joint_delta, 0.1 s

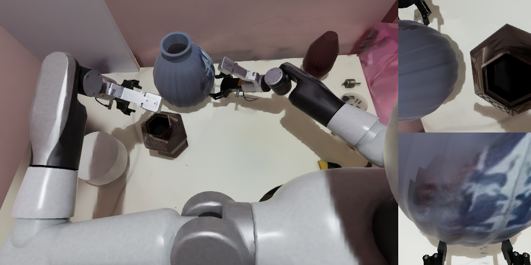R joints 49 -10 -55 -42 10 13 28, 526 247 88, 33 80 -49, 94 -28 18, 69. L joints 50 82 -59 -99 5 -16 -75, 385 494 241, 37 -9 -93, -88 29 -38, 69. Camera 5 206 844, 39 12 -91, 3 -99 -11

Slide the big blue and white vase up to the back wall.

R503490464502539489454500
